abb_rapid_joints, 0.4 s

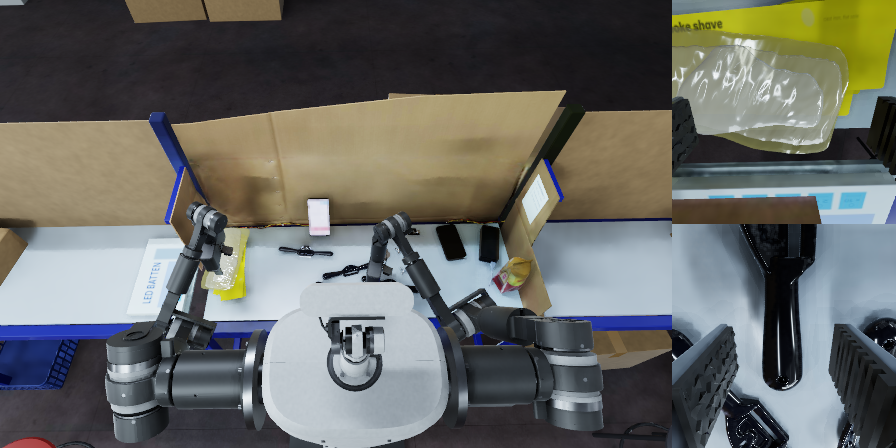R joints -65 97 62 -89 7 114 136, 439 -101 44, -1 0 -100, -97 26 1, 43. L joints 49 79 -65 -91 -29 124 60, 474 426 114, -2 1 -100, -100 1 2, 80. Camera -171 21 1281, 56 1 -83, -1 -100 -2
T_ROB_R: MoveAbsJ [-65.4,96.7,61.5,-89.3,7.1,114.0,136.4], vmax, fine, tool0;
T_ROB_R: g_MoveTo 42.5;
T_ROB_L: MoveAbsJ [48.8,79.2,-64.9,-91.1,-29.4,124.4,60.4], vmax, fine, tool0;
T_ROB_L: g_MoveTo 80.0;

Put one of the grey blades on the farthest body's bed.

T_ROB_R: MoveAbsJ [-64.6,96.8,61.5,-90.3,7.4,115.5,136.7], vmax, fine, tool0;
T_ROB_R: g_MoveTo 41.9;
